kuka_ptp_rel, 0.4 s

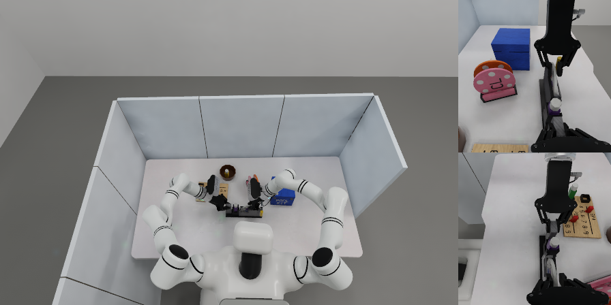R joints 63 90 -136 -65 -86 -61 130, 368 -28 114, 0 42 -91, 100 1 1, 17. L joints -45 -97 110 41 83 73 -87, 378 84 87, -1 -66 -75, -100 1 1, 16. Camera -181 45 1381, 57 3 -82, 2 -100 -2

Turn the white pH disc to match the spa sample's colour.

R: PTP_REL {A1 -10.03, A2 -0.55, A3 5.71, A4 2.17, A5 7.28, A6 1.69, A7 -16.16}
R: GRIP(18.3)
L: GRIP(0.0)
